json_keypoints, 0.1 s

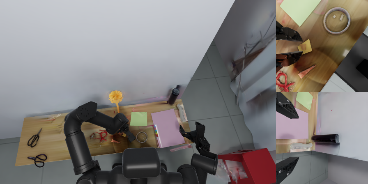R 373 -332 218, 79 22 -57, 26 -97 -1, 108. L 328 136 51, 0 4 -100, -67 74 3, 33. Camera 52 -4 1353, 44 3 -90, 4 -100 -1
{"right": {"points": [277.7, -358.1, 286.9, 356.2, -270.2, 219.1, 388.9, -393.9, 217.4]}, "left": {"points": [328.0, 131.5, 170.5, 310.7, 155.9, 51.3, 346.0, 116.7, 49.8]}}

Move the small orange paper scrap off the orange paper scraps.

{"left": {"points": [328.8, 132.9, 166.1, 311.1, 158.3, 47.1, 347.3, 118.1, 45.4]}}
